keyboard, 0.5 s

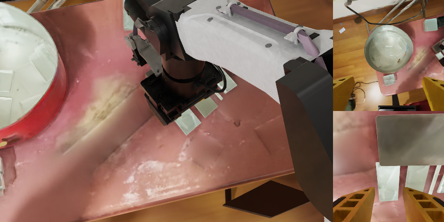R 26 674 308, 0 100 1, 80 0 59, 37. L -271 393 274, 0 88 47, 100 0 0, 94. Camera 701, 1 91 40, 100 -1 0

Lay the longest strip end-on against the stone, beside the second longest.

R> d41 r60 s1 l1 x1
